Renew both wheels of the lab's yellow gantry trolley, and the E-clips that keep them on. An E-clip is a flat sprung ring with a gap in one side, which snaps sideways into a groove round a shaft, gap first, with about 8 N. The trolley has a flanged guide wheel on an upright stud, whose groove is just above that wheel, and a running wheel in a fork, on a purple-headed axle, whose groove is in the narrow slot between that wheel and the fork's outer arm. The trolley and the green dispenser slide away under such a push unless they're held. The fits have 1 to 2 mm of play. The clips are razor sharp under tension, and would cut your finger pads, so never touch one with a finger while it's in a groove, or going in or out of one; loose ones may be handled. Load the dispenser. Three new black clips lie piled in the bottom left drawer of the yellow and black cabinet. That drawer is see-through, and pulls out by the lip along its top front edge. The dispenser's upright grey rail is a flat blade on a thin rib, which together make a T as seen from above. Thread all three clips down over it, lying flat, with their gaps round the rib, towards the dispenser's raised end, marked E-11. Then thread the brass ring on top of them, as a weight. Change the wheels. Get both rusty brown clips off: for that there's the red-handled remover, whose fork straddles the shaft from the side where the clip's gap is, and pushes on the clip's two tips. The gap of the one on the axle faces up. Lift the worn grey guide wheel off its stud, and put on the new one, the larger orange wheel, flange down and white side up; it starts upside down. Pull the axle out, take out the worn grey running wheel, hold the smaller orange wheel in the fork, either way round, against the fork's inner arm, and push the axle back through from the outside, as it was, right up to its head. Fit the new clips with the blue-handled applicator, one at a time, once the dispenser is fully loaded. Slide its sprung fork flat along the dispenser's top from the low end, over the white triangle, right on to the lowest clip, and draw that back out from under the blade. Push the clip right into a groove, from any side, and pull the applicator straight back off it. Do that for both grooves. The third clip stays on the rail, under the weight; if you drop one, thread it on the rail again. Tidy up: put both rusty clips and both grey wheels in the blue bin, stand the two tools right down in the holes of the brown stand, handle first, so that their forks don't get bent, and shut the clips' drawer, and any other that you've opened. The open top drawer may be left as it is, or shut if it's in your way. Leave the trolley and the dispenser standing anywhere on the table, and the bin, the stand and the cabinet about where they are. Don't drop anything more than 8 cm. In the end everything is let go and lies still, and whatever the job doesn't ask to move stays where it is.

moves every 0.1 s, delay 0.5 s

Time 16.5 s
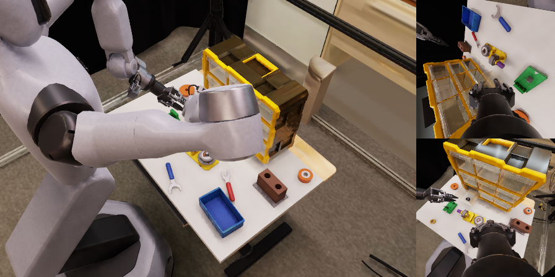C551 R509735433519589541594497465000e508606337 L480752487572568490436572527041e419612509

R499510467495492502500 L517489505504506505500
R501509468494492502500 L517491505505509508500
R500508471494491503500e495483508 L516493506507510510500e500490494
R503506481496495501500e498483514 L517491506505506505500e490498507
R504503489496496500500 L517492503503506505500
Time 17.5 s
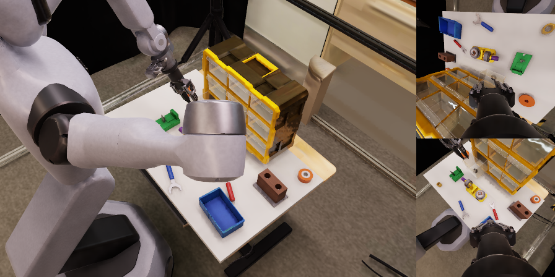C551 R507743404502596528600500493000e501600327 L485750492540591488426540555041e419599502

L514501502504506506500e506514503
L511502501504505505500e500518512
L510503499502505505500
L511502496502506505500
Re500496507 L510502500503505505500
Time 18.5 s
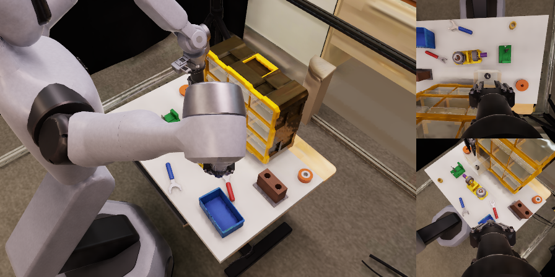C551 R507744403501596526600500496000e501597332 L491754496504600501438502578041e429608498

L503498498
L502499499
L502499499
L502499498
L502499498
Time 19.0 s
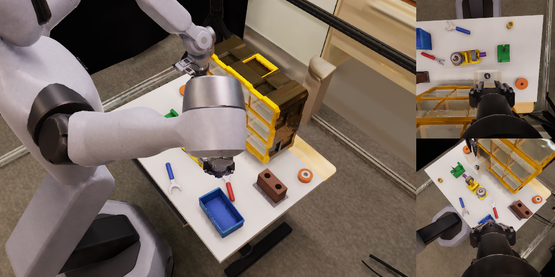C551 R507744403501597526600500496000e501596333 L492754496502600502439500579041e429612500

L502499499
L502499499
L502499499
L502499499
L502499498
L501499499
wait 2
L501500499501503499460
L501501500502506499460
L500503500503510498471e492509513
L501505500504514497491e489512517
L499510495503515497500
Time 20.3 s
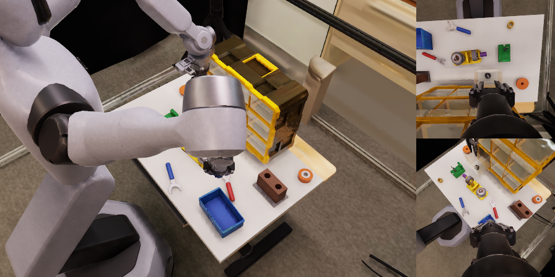C551 R507744403501597526600500496000e501596333 L493754496503600501439500579041e428613501

L500512493503516497500
L499513496504516497500e495513510
L498515499504516497500e493517513
L500524498501508499500
L502529499
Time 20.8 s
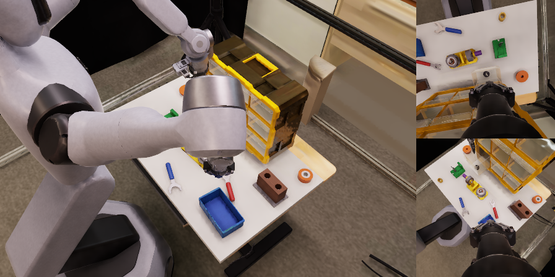C551 R507744403501597526600500496000e501596333 L494756497508599507457497590000e426616504

L503524501
L502519503e498524507
L503517502e495524509
L501514500
L501511501
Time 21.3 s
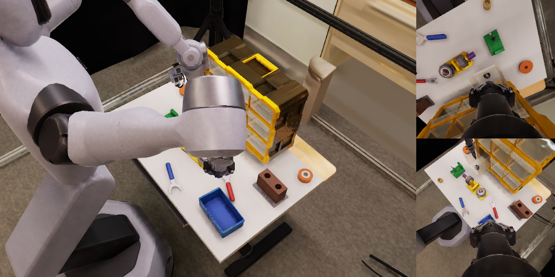C551 R507744403501597526600500496000e501596333 L495765497513599510476494597000e425623507

L502509502
L502509500
L501505500e495512505
L500502501500497500500e493511507
L499501500500493500500
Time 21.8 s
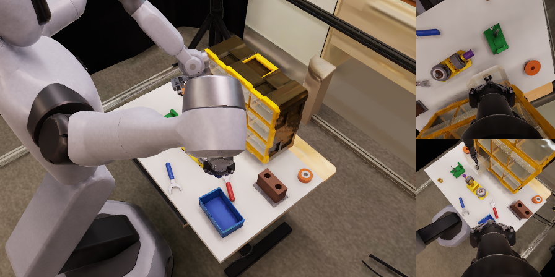C551 R507744403501597526600500496000e501596333 L495773498513599510476493597000e426632509

L500501499500489499500
L499501500500487499500
L497501500500486500500
L498500500500485501500e495512505
L499500500499486500500e494513505
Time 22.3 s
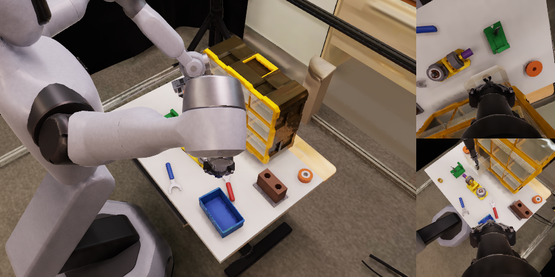C551 R507744403501597526600500496000e501596333 L496775498513599511471493596000e425637510

L500501499499487499500
L499501501500490500500
L499500500500493500500
L499500500500493500500
L499501500500493500500
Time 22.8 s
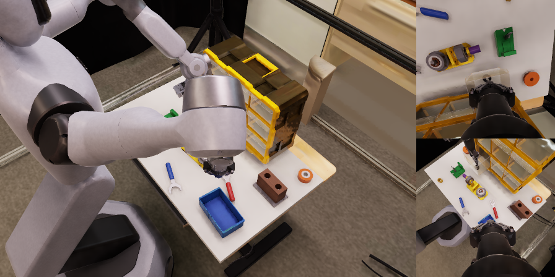C551 R507744403501597526600500496000e501596333 L495775498510599514448494585000e424640511

L499501500500490500500
L498500501500487500500e498510501
L499500500500485500500e498510501
L498501500500484500500
L499501501500486500500
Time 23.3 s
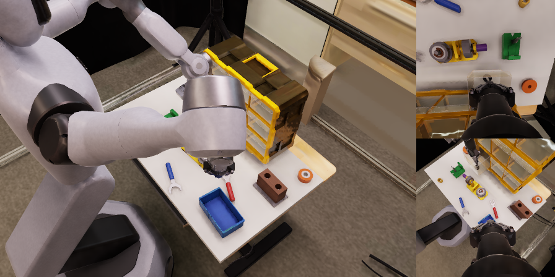C551 R507744403501597526600500496000e501596333 L494775499508599515436494576000e423642511

L499501500499488500500
L499500500500490500500
L499500500500493501500
L499501499500497501500
hold
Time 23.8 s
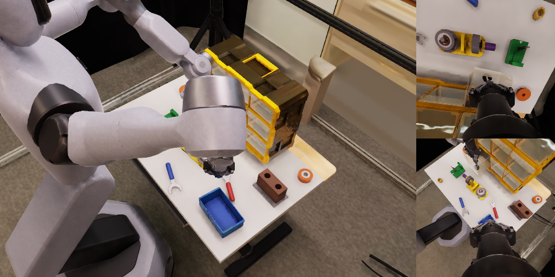C551 R507744403501597526600500496000e501596333 L493775499504598517418493557000e423645512

hold
hold
hold
L500491500
L500481500
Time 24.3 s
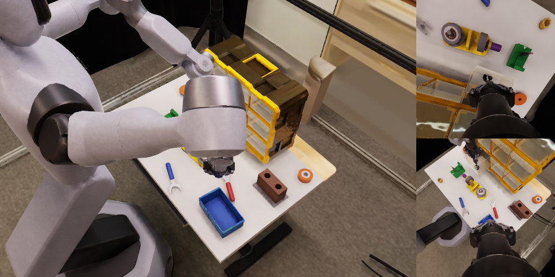C551 R507744403501597526600500496000e501596333 L493775499502599517413493548000e423646512

L502466501
L502456501
L503463499497507499500
L503474496495514500500
L500483496495516501540
L502485495494517500540
L501489496494516500533
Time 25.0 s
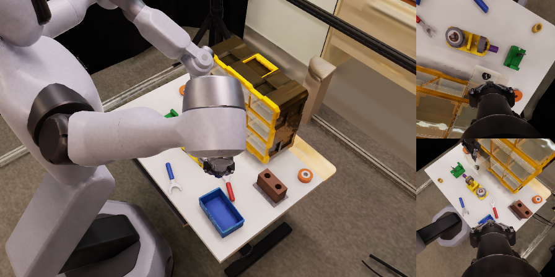C551 R507744403501597526600500496000e501596333 L492764499501599517413492548000e421641513

L501490497495514500513
L502493498496510500500
L503495501498507500500
L502497502499504500500
L502498501
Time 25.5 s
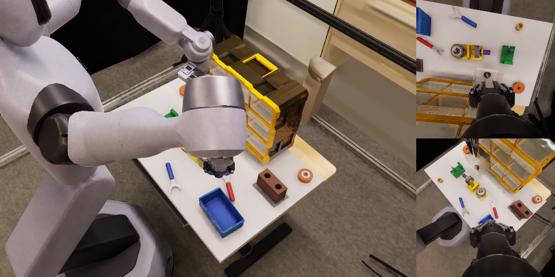C551 R507744403501597526600500496000e501596333 L493756497503600506430498572038e417634516

L502498501
L501498501
L501498501
L501498501
L501498501
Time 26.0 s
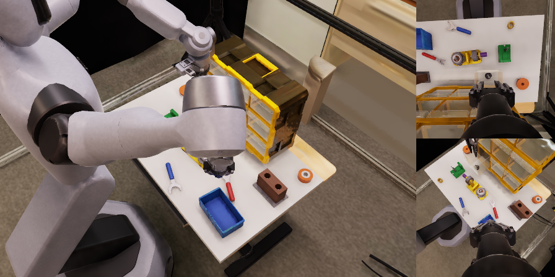C551 R507744403501597526600500496000e501596333 L493754496502600502439500579041e416633517

L501498501
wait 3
L501501499501496499460
L501503499501493498460
L500507498501489497472
L500511498501485496492
L498516496502484496500
L499517496502483496500
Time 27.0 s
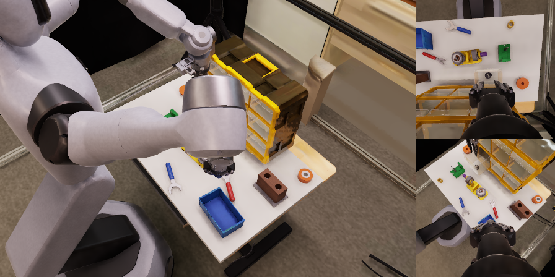C551 R507744403501597526600500496000e501596333 L493754496504600502437500578028e415633517

L499525496500490498500
L500529498500497500500
L500526501
L501521501
L501518502
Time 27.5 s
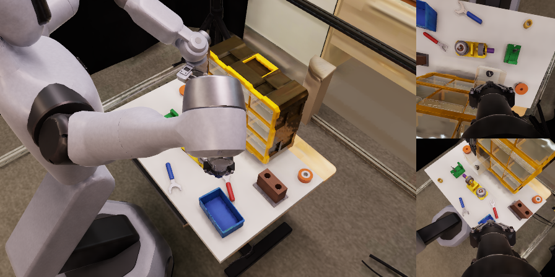C551 R507744403501597526600500496000e501596333 L495759496511599508419504559000e415636517

L500516501
L499511501
L499509501
L500509500e505500496
L500510500e506500496
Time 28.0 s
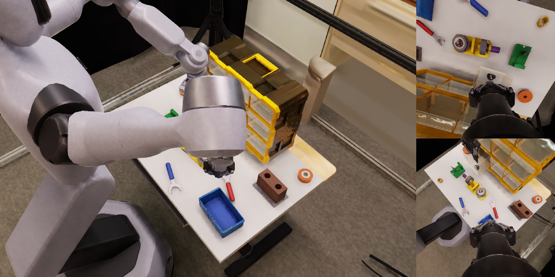C551 R507744403501597526600500496000e501596333 L496769496511599508418505556000e417643516

L500508501
L500505501500502500500
L499504499500506500500
L499503499500511500500
L499501499500514500500
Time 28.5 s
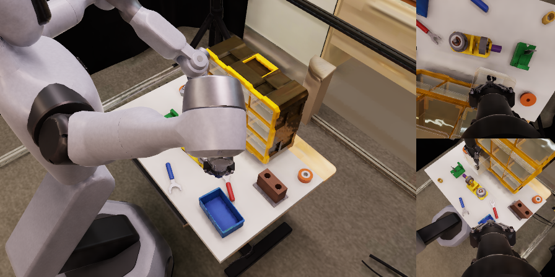C551 R507744403501597526600500496000e501596333 L496774496511599508418504557000e419645515

L499500499500514500500
L499501500500513501500
L499501500500510501500
L500500501500507500500
L500500501500507500500
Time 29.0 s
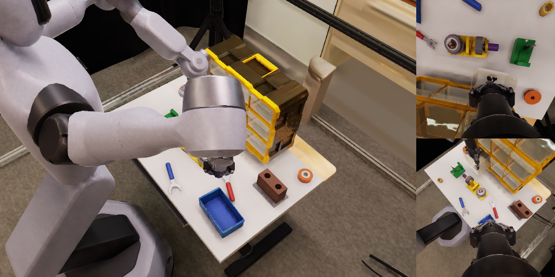C551 R507744403501597526600500496000e501596333 L497775496513599506427505568000e420644514

L500500500501508500500
L500500501501511500500
L500500499500514500500
L500501499500514500500
L500501500500513500500
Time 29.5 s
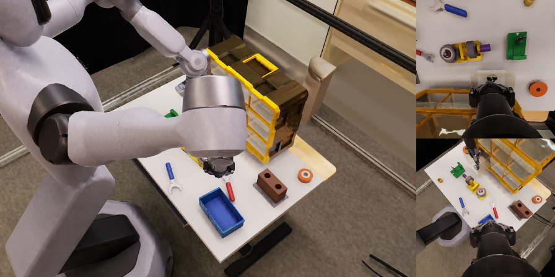C551 R507744403501597526600500496000e501596333 L496775495513599503441505581000e420642514

L500500500500510500500
L500500501500507500500
L500500501500504500500
Le504496497
Le504496497
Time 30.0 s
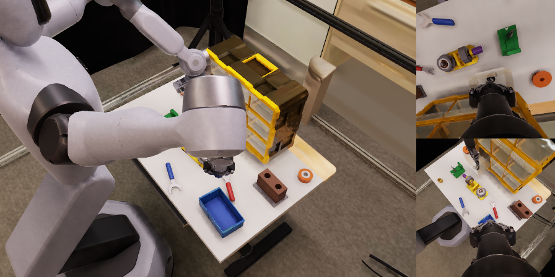C551 R507744403501597526600500496000e501596333 L496775495514599500462505592000e420641514

hold
hold
hold
hold
L501492500
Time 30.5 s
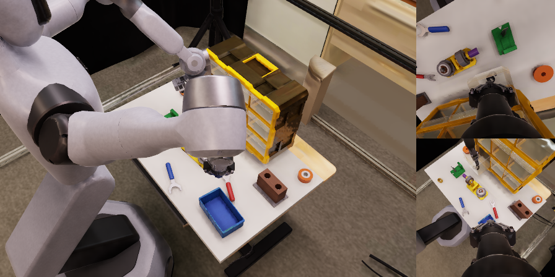C551 R507744403501597526600500496000e501596333 L496775495514599499468505595000e420639514

L501484500
L500473500
L499466500
L499466500500496501500
L498469500500491503500
L496477500500488504540e503481495
L495483502500486505540e504486494
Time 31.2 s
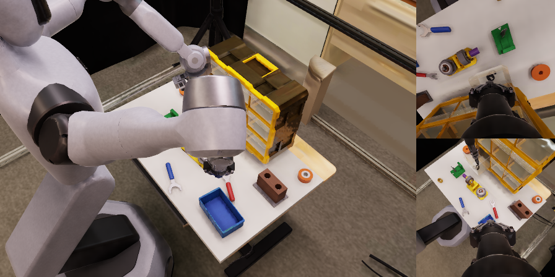C551 R507744403501597526600500496000e501596333 L496770495514599499468505595000e420635514

L494490503501487505533
L496493503501489504513
L498495501500492503500
L500496502500493502500
L500498502501496501500
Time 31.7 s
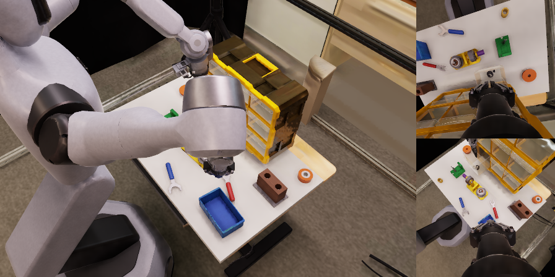C551 R507744403501597526600500496000e501596333 L494756495508600500451503587029e418626514

hold
Le497503503
Le497503503
L499501498
L498502499
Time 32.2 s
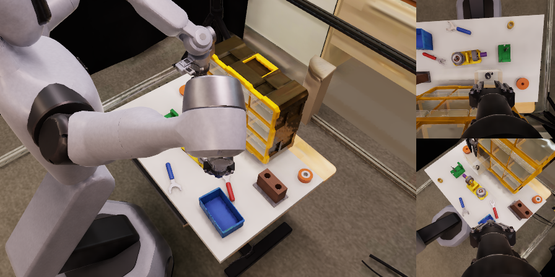C551 R507744403501597526600500496000e501596333 L493754496502600502439500579041e420625512

L498502499
L498502499
L498501499
L498501499
hold
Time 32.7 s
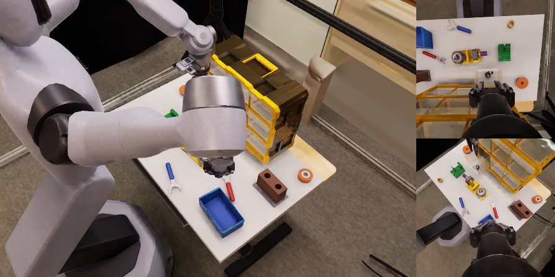C551 R507744403501597526600500496000e501596333 L493753496503600502439500579041e420626513

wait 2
L496508500
L494516501
L491522500
L491523500
L493524500
L495523500e499518503
L497515501e498514503
L499512500
L501511501
L500512500
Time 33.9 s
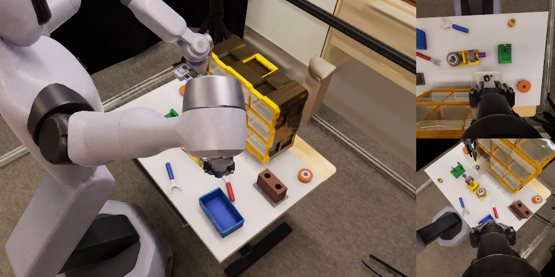C551 R507744403501597526600500496000e501596333 L490763496503600502439500579041e420630514

L500511500
L501509501
L501508500
L501508500e498509501
L500508500e498510502
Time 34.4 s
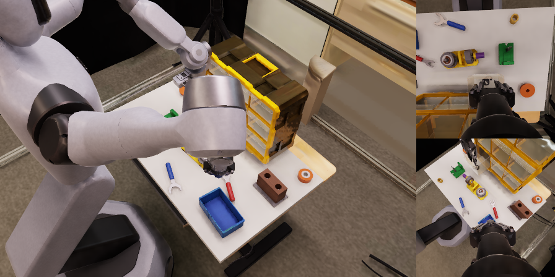C551 R507744403501597526600500496000e501596333 L489770496502600502439500579041e420636514

L500507500
L500504501
hold
hold
hold
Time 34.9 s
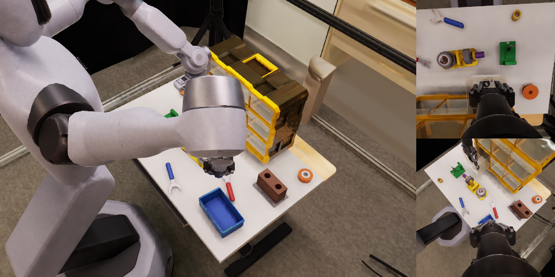C551 R507744403501597526600500496000e501596333 L489774496502600502439500579041e420640514

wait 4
L500500501500500500460
L500500501500500500460
L500499499499500500471
L500499498499500500492
hold
L501499498
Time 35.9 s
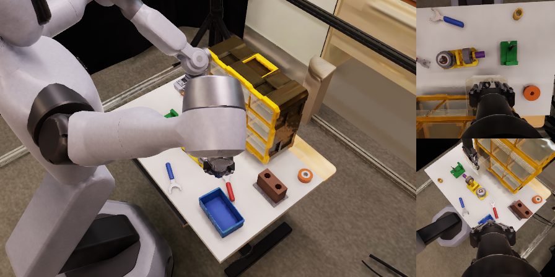C551 R507744403501597526600500496000e501596333 L489775497502600502439500579029e420641514

L501499498
L501499498
L500500498
hold
hold
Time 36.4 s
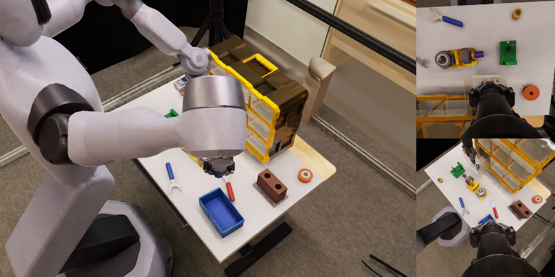C551 R507744403501597526600500496000e501596333 L489775496502600502439500579000e420641514

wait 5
L500498500
L500496500
L501496500500501500540
L501497501501501500540
L501498502501500500533
L501498502501500500513
L501498502
L501498502
L501499503
L501499503
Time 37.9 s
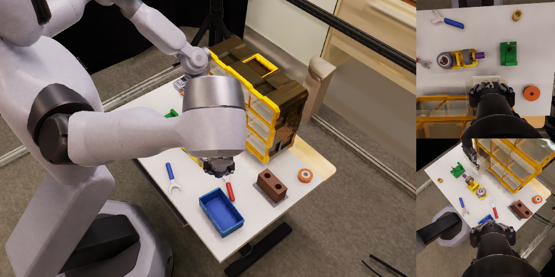C551 R507744403501597526600500496000e501596333 L489775496502600501439500579039e420641514

L500492502
L500485502
L501475502
L501469501
L502466500
L501466500
L501473500
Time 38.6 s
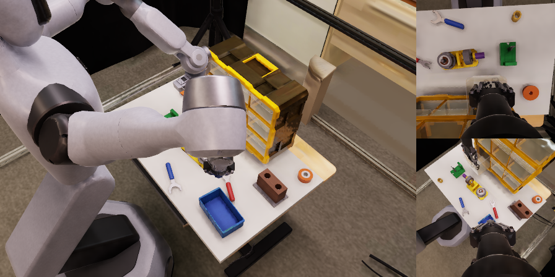C551 R507744403501597526600500496000e501596333 L489772496502600502439500579041e419638514

L502479501
L500489500
L500496501
L499500500
hold
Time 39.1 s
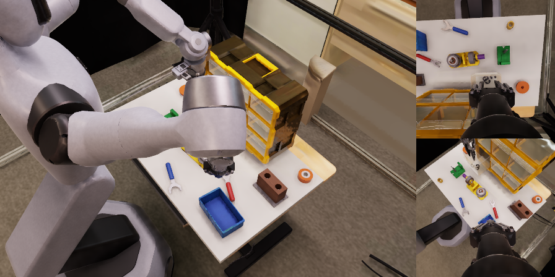C551 R507744403501597526600500496000e501596333 L489757496502600502439500579041e416630516

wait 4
L503507502501500498500
L507515504502500497500
L506522503502500497500
L507524503502500497500
L505525502502500497500
L504525502
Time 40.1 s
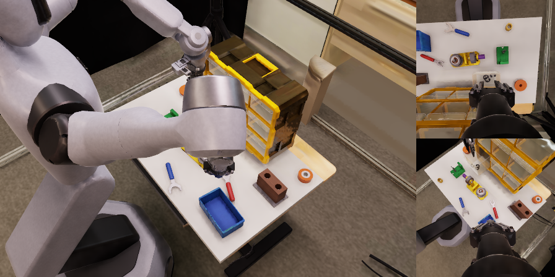C551 R507744403501597526600500496000e501596333 L490754497504600503439500579041e416629516

L501517501
L502513501
L502513501
L500515500501500499500
L500513501
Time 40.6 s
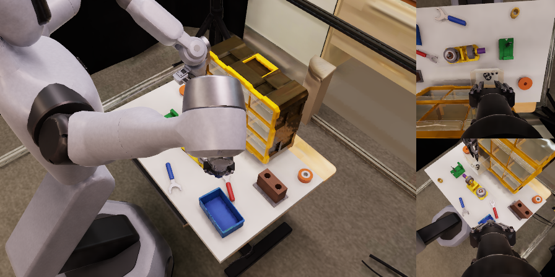C551 R507744403501597526600500496000e501596333 L493766498509599506439500580041e418634515

L500510499e499511501
L500509500e499510501
L500508499
L500508500
L501508500
